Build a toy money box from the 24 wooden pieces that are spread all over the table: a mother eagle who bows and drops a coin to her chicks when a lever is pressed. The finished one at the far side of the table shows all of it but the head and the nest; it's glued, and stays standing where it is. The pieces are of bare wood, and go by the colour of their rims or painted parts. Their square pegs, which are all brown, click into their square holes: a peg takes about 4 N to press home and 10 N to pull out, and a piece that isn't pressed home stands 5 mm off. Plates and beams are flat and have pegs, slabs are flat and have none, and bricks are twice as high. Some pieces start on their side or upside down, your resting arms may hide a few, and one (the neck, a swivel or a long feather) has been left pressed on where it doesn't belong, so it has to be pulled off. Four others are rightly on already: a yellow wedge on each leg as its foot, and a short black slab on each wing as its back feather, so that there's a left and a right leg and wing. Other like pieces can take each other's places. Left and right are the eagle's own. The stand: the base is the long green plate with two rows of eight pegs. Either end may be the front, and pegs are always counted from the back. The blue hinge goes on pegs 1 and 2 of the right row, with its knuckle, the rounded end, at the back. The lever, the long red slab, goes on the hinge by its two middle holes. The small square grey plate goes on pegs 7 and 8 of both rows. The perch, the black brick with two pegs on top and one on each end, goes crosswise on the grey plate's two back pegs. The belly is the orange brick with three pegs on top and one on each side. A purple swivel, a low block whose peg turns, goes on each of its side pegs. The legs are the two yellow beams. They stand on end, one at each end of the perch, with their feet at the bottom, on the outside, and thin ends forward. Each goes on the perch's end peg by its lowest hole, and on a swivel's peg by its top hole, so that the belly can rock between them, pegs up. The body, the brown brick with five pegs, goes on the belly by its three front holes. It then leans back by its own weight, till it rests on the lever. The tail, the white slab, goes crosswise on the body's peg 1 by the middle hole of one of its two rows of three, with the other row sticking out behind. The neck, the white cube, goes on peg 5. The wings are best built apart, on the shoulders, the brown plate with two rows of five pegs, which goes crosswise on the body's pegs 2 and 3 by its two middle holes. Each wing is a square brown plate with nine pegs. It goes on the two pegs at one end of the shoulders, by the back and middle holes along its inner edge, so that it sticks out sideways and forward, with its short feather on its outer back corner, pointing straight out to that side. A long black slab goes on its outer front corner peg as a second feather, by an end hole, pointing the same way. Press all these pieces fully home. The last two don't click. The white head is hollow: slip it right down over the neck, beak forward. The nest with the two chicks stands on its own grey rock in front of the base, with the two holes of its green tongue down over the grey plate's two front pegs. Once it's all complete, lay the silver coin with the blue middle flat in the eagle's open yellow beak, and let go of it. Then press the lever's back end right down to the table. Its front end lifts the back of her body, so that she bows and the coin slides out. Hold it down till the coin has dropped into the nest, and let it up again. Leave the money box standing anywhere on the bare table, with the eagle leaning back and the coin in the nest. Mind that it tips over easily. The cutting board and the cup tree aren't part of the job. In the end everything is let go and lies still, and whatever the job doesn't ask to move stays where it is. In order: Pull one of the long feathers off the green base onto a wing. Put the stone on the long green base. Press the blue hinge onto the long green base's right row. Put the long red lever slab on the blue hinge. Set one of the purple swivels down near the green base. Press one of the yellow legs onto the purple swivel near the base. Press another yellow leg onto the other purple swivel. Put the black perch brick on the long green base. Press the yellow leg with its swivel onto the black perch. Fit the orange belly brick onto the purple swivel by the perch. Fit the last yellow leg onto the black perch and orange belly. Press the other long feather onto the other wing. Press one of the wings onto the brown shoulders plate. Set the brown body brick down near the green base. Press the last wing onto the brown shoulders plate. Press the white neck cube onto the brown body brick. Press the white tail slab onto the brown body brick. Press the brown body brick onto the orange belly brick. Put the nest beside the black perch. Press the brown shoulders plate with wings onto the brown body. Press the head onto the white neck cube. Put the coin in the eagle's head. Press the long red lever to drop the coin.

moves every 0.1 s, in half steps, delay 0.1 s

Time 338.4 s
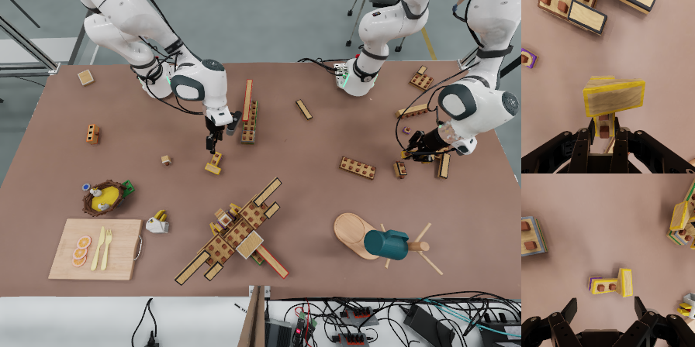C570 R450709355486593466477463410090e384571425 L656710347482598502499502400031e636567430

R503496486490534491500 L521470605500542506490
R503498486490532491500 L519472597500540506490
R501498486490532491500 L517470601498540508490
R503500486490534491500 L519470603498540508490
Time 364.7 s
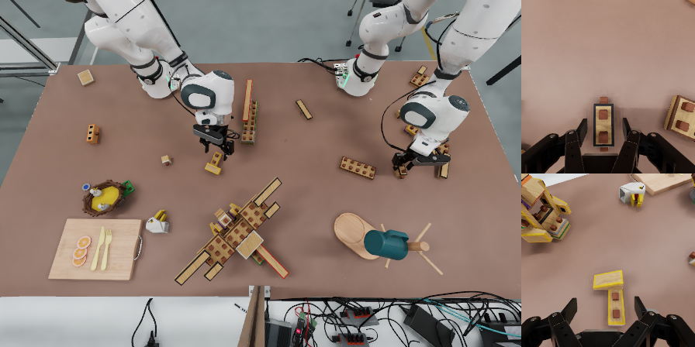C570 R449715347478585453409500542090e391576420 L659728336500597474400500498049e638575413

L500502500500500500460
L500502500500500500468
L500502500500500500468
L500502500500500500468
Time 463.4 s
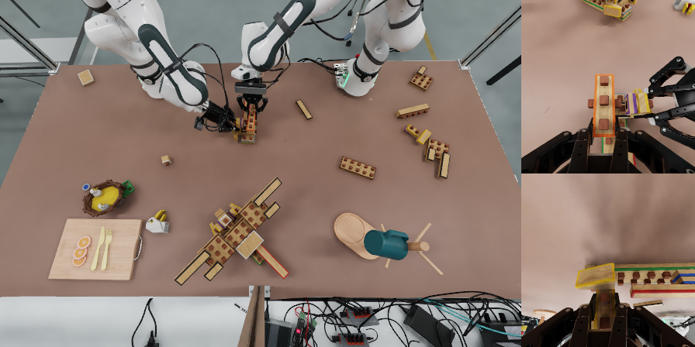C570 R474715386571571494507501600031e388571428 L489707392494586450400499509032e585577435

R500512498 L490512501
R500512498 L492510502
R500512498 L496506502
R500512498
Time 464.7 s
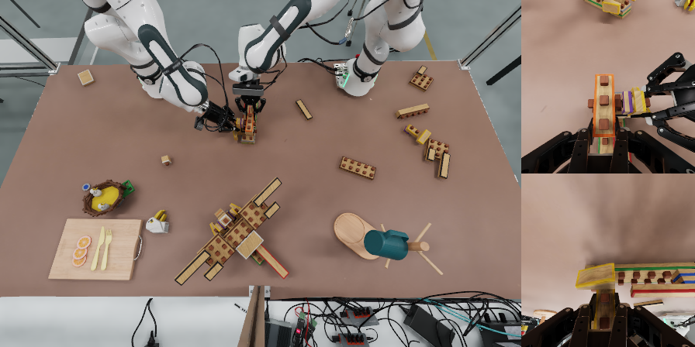C570 R474715386571570494508500600031e388571428 L487709392496587450400500508032e583579434

R500512500 L504496500
R500512500 L506498502
R500512500 L506500502
R500512500 L506502502
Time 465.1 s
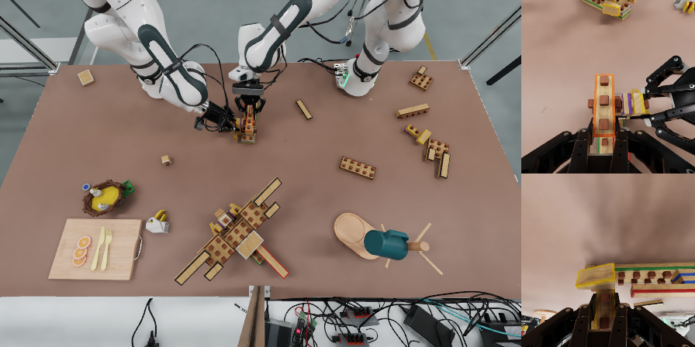C570 R474715386571570494508500600031e388571428 L487708391496586450400500508032e583579434

R500512500 L506502502
R500512500 L506502502
R500512500 L504502502
R500512500 L500500502
R500512500 L496500502
R500512500 L494500502
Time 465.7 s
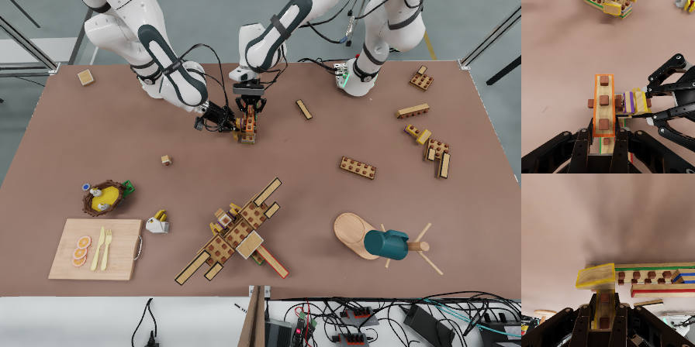C570 R474715386571570494508500600031e388571428 L487709392496586450400500508032e583579434

R500512500 L494500500
R500512500 L496500500
R500512500 L496500500
R500512500 L496500500
R500512500 L496500500
R500512500 L496500500
R500512500 L496500500
R500512500 L496500500
R500512500 L496500500
R500512500 L496500498
R500512500 L496500498
R500512500 L496500498
R500512500 L496500498
R500512500 L496500498
R500512500 L496500498
R500512500
R500512500
R500512500
R500512500
R500512500
R500512500
R500512500
R500512500
R500512500
R500512500 L504504500
R500512500 L508504498
R500512500 L506504500
R500512500 L504504500
R500512500 L500504502
R500512500 L498504502
R500512500 L498504502
R500512500 L498504502
R500512500 L498504502
R500512500 L498504502
R500512500 L498504502
R500512500 L498504502
R500512500
R500512500
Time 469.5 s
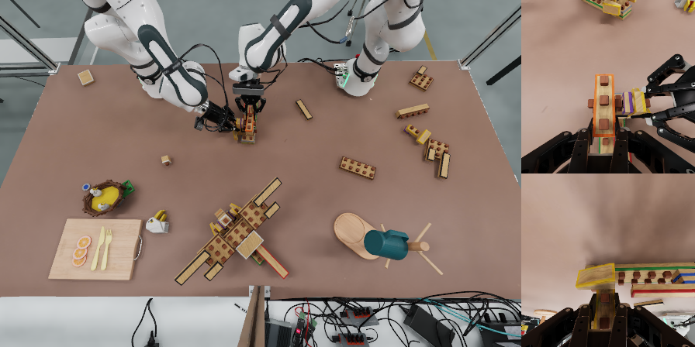C570 R474715386571570494508501600031e388571428 L487709392496587450400500508032e583579434

R500512500
R500512500
R500512500 L504498500
R500512500 L508496500
R500512500 L506496500
R500512500 L504496500
R500512500 L502496500
R500512500 L500496500
R500512500
R500512500
R500512500
R500512500
R500512500
R500512500
R500512500
R500512500
R500512500
R500512500 L502498500
R500512500 L500498500
R500512500 L498498500
R500512500 L496498500
R500512500 L494498500
R500512500 L492498502
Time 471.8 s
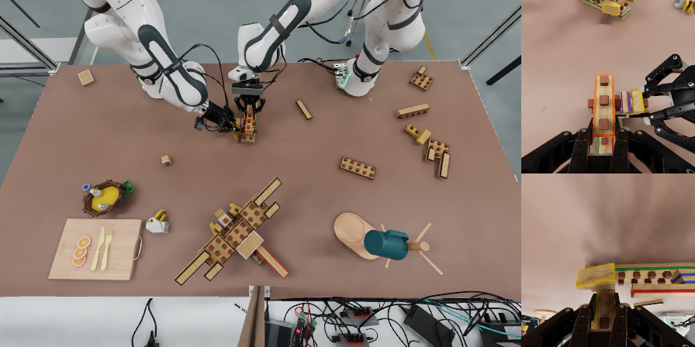C570 R474715386571570494508501600031e388571428 L487708392496586450400500508032e583579434

R500512500 L490500501
R500512500 L488500501
R500512500 L488500501
R500512500 L488500501
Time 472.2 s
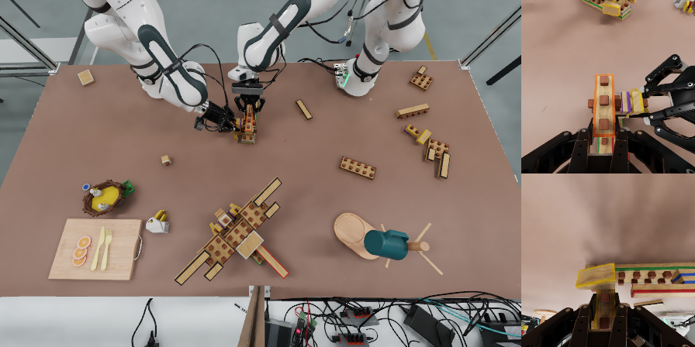C570 R474715386571570494508501600031e388571428 L487708392496586450400500508032e583579434

R500512500 L488500501
R500512500 L488500501
R500512500 L488500501
R500512500 L488500501
R500512500 L488500501
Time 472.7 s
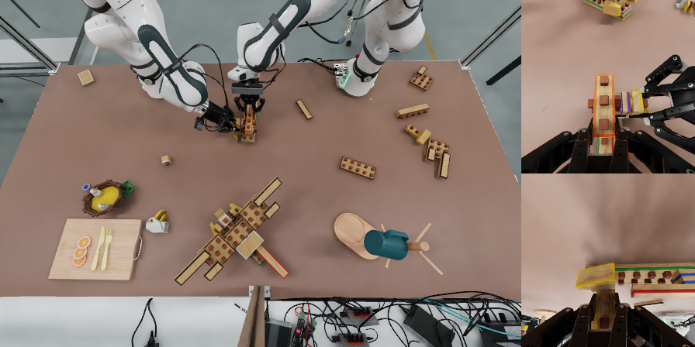C570 R474715386571570494508501600031e388571428 L486708392497586450400500507032e583579434

R500512500 L490500501
R500512500 L496498502
R500512500
R500512500
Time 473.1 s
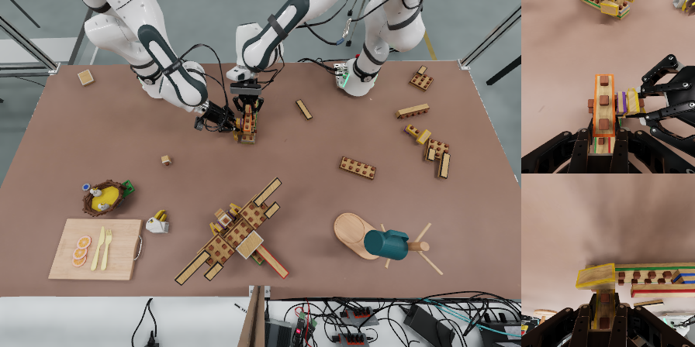C570 R474715386571570494508501600031e388571428 L485708392496587450400500508032e582580434

R500512500
R500512500 L498500502
R500512500 L494500502
R504510500 L488500503500502502490
R508510500 L484498503
R512510501504498500490 L480498505500506502490
R518510501 L476496505500506504490
R522510503 L472496507500508504490
R526510503 L470496508500508504490
R526510503 L470496506500506504490
